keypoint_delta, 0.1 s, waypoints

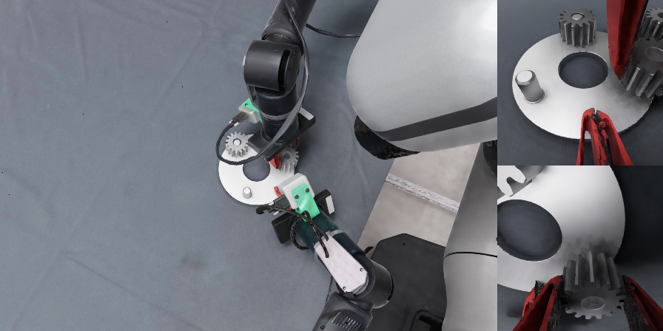R 68 773 311, 15 97 -17, 73 1 68, 42. L 57 797 253, -47 48 74, 85 0 53, 0. Camera 814, 0 93 36, 100 0 0

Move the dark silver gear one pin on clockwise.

R499483501512500510491500490 L501504500499505497499505496
